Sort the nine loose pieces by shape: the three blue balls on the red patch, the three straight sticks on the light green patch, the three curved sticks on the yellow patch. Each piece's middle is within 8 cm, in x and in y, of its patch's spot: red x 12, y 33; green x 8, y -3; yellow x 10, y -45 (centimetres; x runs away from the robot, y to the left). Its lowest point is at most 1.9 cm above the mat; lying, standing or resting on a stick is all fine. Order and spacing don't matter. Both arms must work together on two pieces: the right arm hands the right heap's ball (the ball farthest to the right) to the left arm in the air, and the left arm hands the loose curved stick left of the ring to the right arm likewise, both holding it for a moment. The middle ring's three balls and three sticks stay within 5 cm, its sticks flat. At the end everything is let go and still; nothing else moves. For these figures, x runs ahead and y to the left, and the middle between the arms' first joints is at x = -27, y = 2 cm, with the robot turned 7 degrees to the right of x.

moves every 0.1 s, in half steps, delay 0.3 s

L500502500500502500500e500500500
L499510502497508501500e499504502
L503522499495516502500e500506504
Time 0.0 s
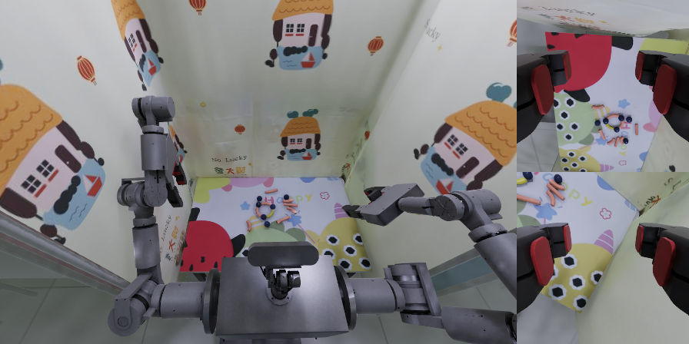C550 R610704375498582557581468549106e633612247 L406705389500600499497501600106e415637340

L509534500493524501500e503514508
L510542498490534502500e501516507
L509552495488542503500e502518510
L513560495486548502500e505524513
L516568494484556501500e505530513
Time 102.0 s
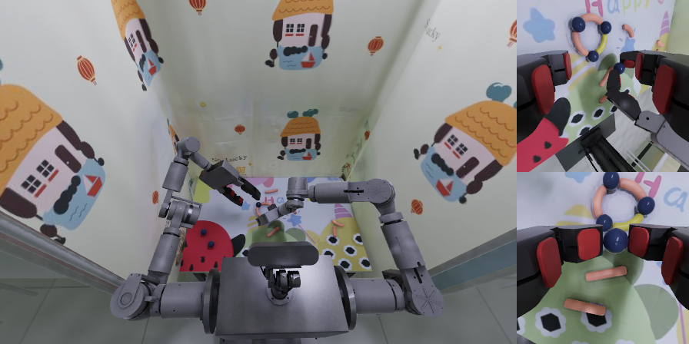C550 R510770391481591537589500546005e589634340 L485746407563577491576437485106e409683354

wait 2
R505504498497504501497e500500500
R516508490494510499497e501496498
R530512479487518498497e501494494
R540516466483524499497e502488492
R545516462479530501497e502486490
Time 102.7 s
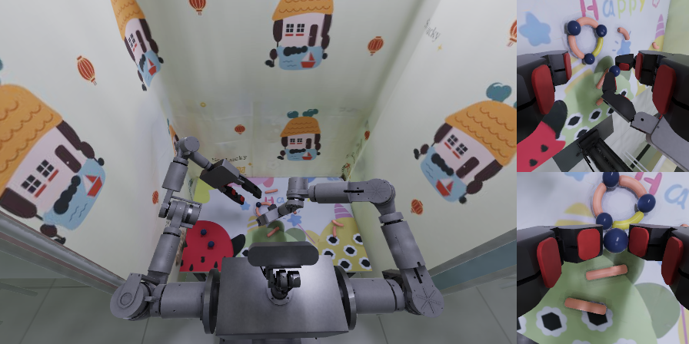C550 R511771390482592535590501545005e589634340 L486745408564577491575436485106e409683354

R542512458477534502497e502486487
R533506458477536502497e502486487
R522500459478536505497e499488488
R513496464480534506497e501488489
R505494471484528506497e500490491
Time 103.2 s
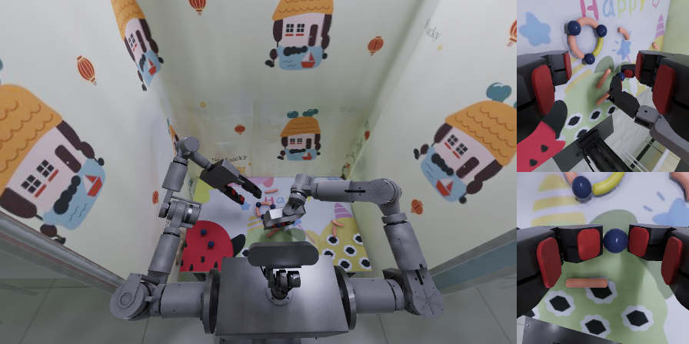C550 R521775381489597522598506520005e590631338 L486745408564577491575436485106e409683354

R499494479488522506497e502492492
R499496488494514504497e500494496
R500498496497506501497e501498498
hold
hold
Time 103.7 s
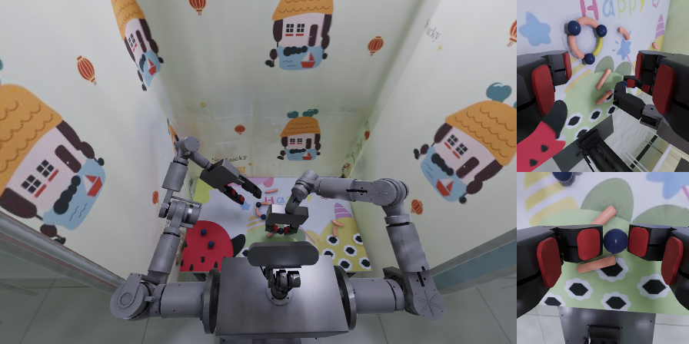C550 R523774373489599511599512495005e590629336 L486745408564577491575436485106e409683354

hold
hold
R500500500497502501497e504502502
R500502496495508502497e503504504
R496506489491514505497e501504503
R494510484488522506497e500506504
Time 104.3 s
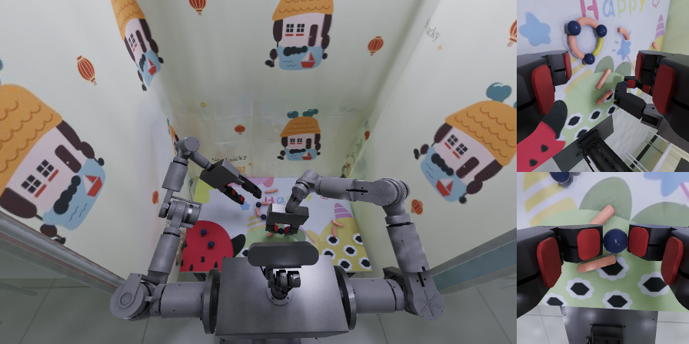C550 R523774373489599510599512493005e590629336 L486745408564577491575436485106e409683354

R490510484486530507497e501508507
R485510484480536508497e500512509
R480508486479540512497e500512509
R476504491478544514497e502512510
R468500498476548513497e501514512
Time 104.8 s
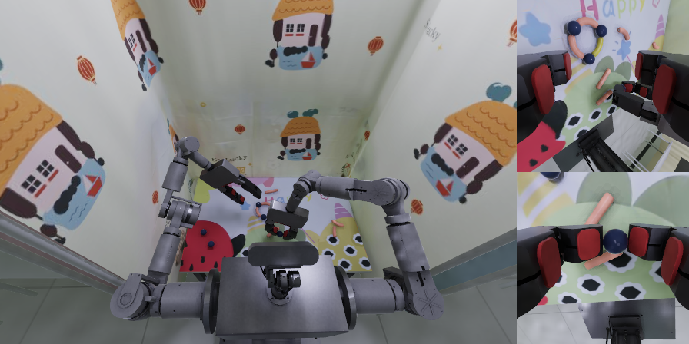C550 R522776370485599503595515473005e590630337 L486745408564577491575436485106e409683354

R460496510475550515497e498518513
R457492520476552517497e501516512
R455488534478554518497e502516510
R453482548480554519497e501518512
R453478557480552519497e501518512
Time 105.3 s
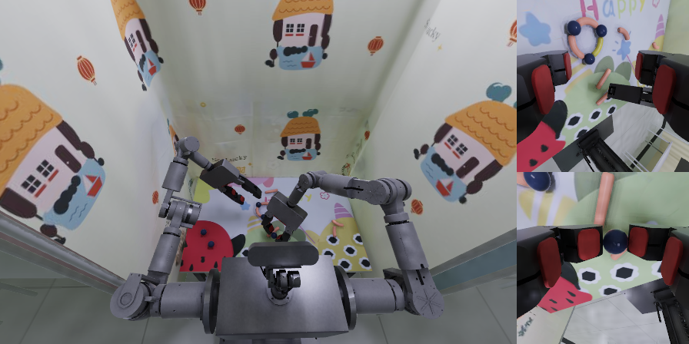C550 R514776370472596492573516434005e590634340 L486745408564577491575436485106e409683354

R457474568482550520497e501518512
R459470576483548521497e502518510
R466468581485546522497e502516510
R472466582488542521497e502516510
R478466583489538519497e503514508
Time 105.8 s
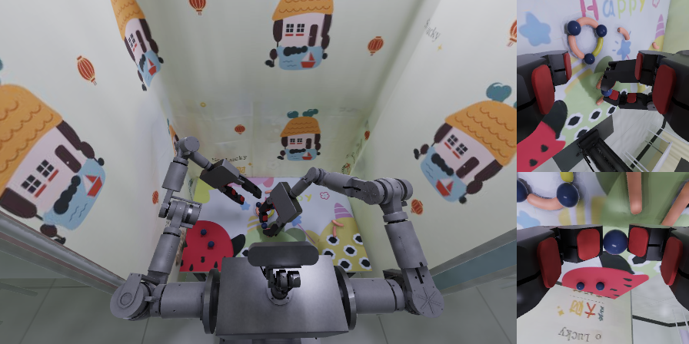C550 R502771384452587493532511406005e590638342 L486745408564577491575436485106e409683354

R484468576491532518497e503514508
R488472567493528514497e503512508
R493476556495522511497e502508505
R495482542496516509497e500508504
R497488525499508506497e501504503
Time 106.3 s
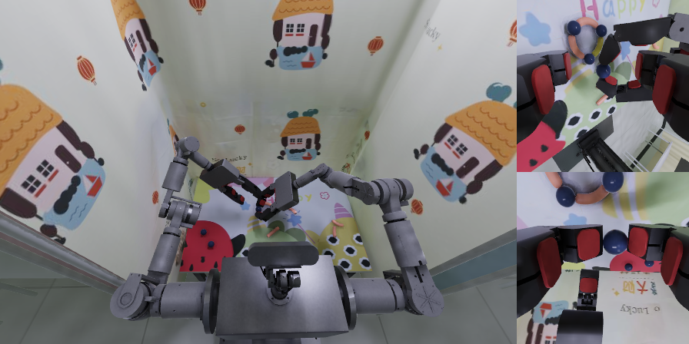C550 R497762404437578504497503400005e591642344 L486745408564577491575436485106e409683354

R498494508e502502501
R498496504
R501498503
hold
hold
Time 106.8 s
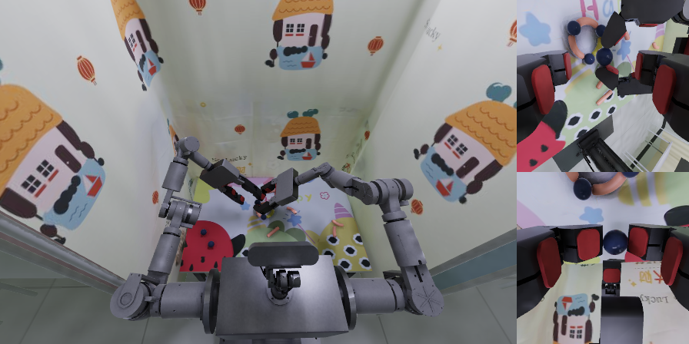C550 R496759412434574509487501401005e591643345 L486745408564577491575436485106e409683354

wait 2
R492492503
R483482503
R479478501
R485484499
R486484502 L500500500500500500487
R486482502 L500500500500500500487
R484482501 L500500500500500500515
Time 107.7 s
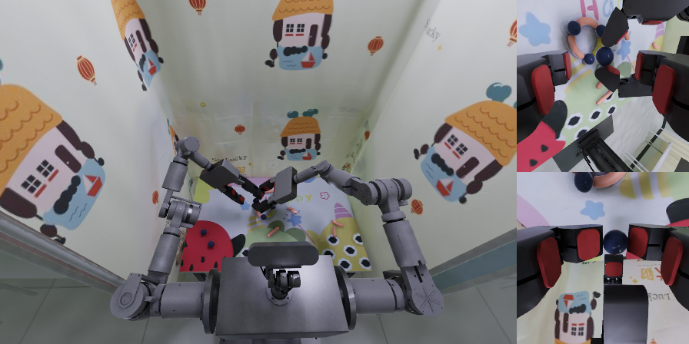C550 R493756413433574509487500401005e589643345 L486745408564577491575436485106e409683354

R484484501
R486486502e504500502 L500500500500500500506
R490490502e507500503 L500500500500500500505
R491490500 L500500500500500500484
R493490501
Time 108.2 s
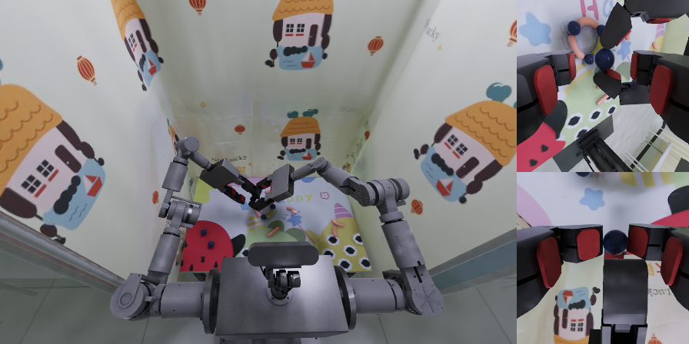C550 R489752413433574509487501401005e587642344 L486745408564577491575436485096e409683354

R491490500
R493490501
R493492501 L500500500500500500507
R495494502
R496494500 L500498500500500500518
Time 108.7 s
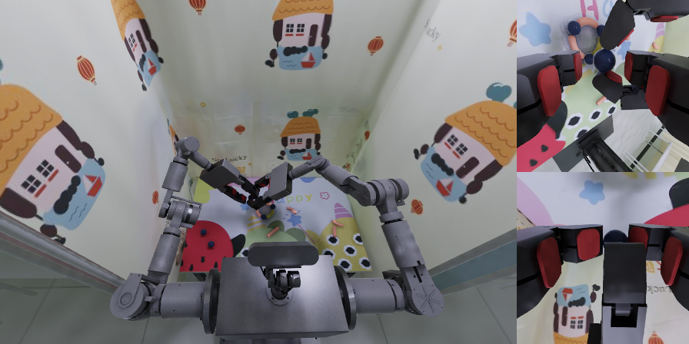C550 R487749413433574509487500401005e587642344 L486745408564577491575436485079e409683354

R496494500e509500504
R496496500e511500505 L500500500500500500492
R496496500 L500500500500500500483
R497496501
R497496501 L500500500500500500509
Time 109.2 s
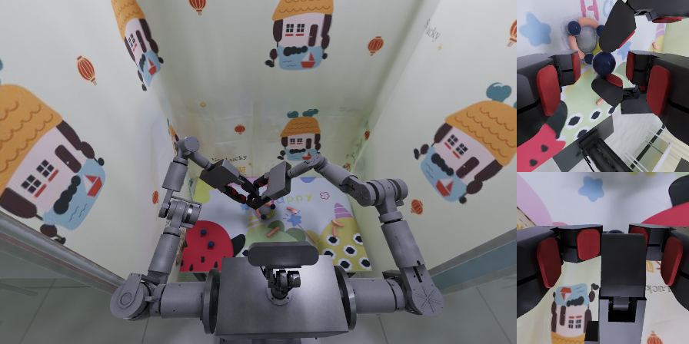C550 R485747413433574509488501401005e587642344 L486745408564577491575436485074e409683354

L500500500500500500505
L500500500500500500460
L500500500500500500460
R498496499 L500500500500500500472
R497496501 L500500500500500500495
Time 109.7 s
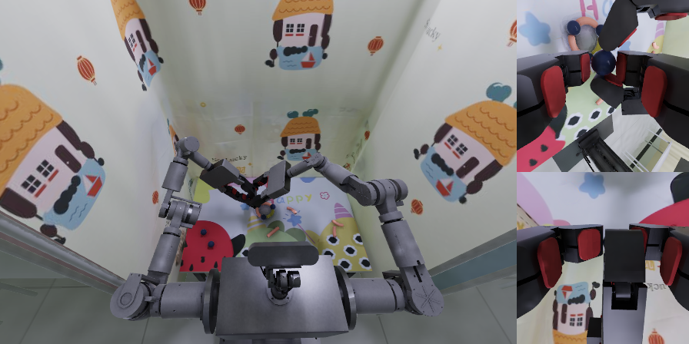C550 R485746414433574509487501401007e588642344 L486745408564576491575436485045e409683354

R498500499
R500498500e509502504
R500498500e511502505
R499500502
R497498501
